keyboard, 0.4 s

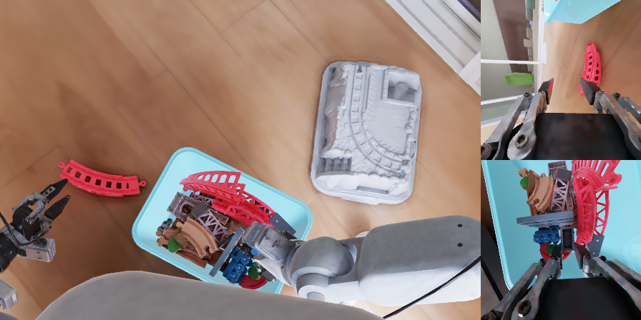R 40 1094 100, -26 94 19, 56 -1 83, 23. L -345 1058 211, 51 45 73, -15 89 -44, 52. Camera 1203, 0 97 25, 100 0 0

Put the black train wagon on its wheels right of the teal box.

R> d4 r38 s2 x23 L> r2 x1
